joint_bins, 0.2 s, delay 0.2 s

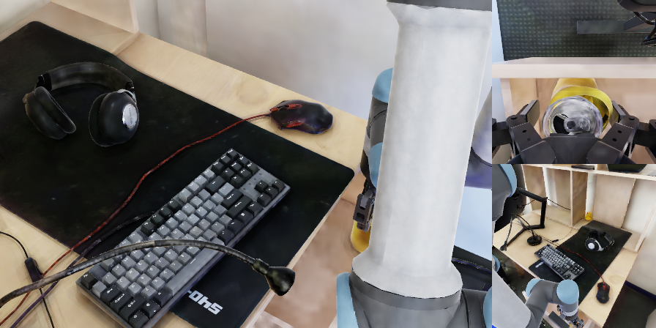R joints -248 -59 137 -168 -90 113, 271 -323 -66, 0 0 -100, 3 100 0, 80. Camera 88 448 852, 35 -60 -72, -86 -50 0

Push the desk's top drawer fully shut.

128 121 128 135 128 128 241
